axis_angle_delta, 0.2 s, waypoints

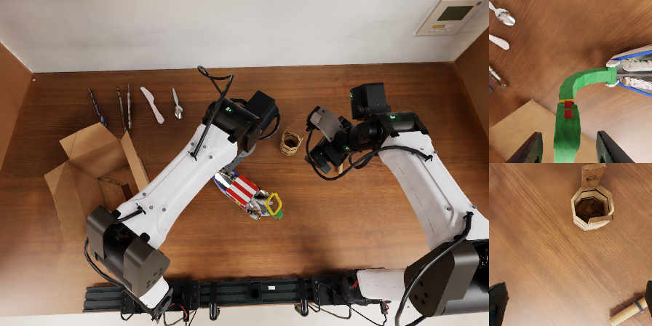R 351 -179 164, 27 32 -91, 74 -67 -1, 93. L 339 96 201, 33 36 -87, -62 -61 -48, 36. Camera 67 31 793, 36 -2 -93, -3 -100 0

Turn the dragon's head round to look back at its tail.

right gripper: 9.3
left position: 0.3 0.9 -1.3; rotation: 0.64 0.46 -0.61 3.4; gripper: 3.6
